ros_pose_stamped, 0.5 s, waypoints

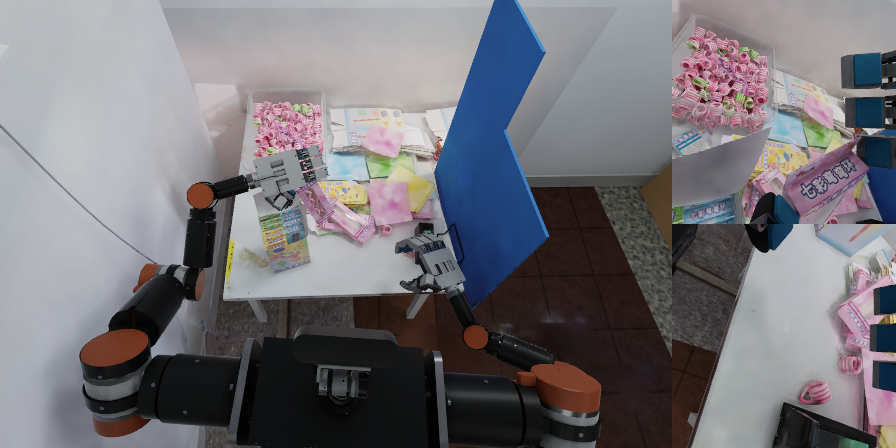R 422 -200 165, 5 37 -93, -99 14 0, 85, tips -100 -51 144, -129 -154 145, -99 -167 142, -74 -188 139. L 582 150 399, 60 8 -79, 64 -64 43, 55, tips -100 56 141, -113 138 143, -78 140 137, -47 148 130. Camera -85 13 1311, 50 2 -86, 6 -100 2
right_pose: {position: {x: 0.4220, y: -0.1998, z: 0.1653}, orientation: {x: -0.644, y: 0.740, z: 0.125, w: 0.146}}
right_gripper: {position: 0.0848}
right_thumb: {thumb_x: -0.0996, thumb_y: -0.0511, thumb_z: 0.1439}
right_index: {index_x: -0.1288, index_y: -0.1538, index_z: 0.1447}
right_middle: {middle_x: -0.0989, middle_y: -0.1674, middle_z: 0.1422}
right_ring: {ring_x: -0.0738, ring_y: -0.1881, ring_z: 0.1393}
left_pose: {position: {x: 0.5822, y: 0.1496, z: 0.3986}, orientation: {x: 0.852, y: 0.414, z: 0.304, w: 0.104}}
left_gripper: {position: 0.0553}
left_thumb: {thumb_x: -0.1003, thumb_y: 0.0564, thumb_z: 0.1406}
left_index: {index_x: -0.1133, index_y: 0.1378, index_z: 0.1427}
left_middle: {middle_x: -0.0776, middle_y: 0.1396, middle_z: 0.1371}
left_ring: {ring_x: -0.0467, ring_y: 0.1477, ring_z: 0.1302}

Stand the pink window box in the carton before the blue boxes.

right_pose: {position: {x: 0.4220, y: -0.1998, z: 0.1654}, orientation: {x: -0.644, y: 0.740, z: 0.126, w: 0.146}}
right_gripper: {position: 0.0878}
right_thumb: {thumb_x: -0.0996, thumb_y: -0.0513, thumb_z: 0.1438}
right_middle: {middle_x: -0.0988, middle_y: -0.1672, middle_z: 0.1422}
right_ring: {ring_x: -0.0736, ring_y: -0.1878, ring_z: 0.1394}
left_pose: {position: {x: 0.5549, y: 0.2193, z: 0.4310}, orientation: {x: 0.887, y: 0.318, z: 0.325, w: 0.077}}
left_gripper: {position: 0.0546}
left_thumb: {thumb_x: -0.1003, thumb_y: 0.0563, thumb_z: 0.1406}
left_index: {index_x: -0.1137, index_y: 0.1384, index_z: 0.1428}
left_middle: {middle_x: -0.0778, middle_y: 0.1400, middle_z: 0.1373}
left_ring: {ring_x: -0.0465, ring_y: 0.1474, ring_z: 0.1300}
